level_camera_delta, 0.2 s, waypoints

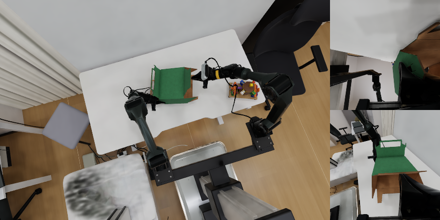R 172 1006 403, -83 55 4, 7 3 100, 0. L -7 1206 309, 82 57 -5, 5 1 100, 3. Camera 1255, 0 98 21, 100 0 0

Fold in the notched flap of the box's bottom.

R528508499503499500500 L502500500500500500497
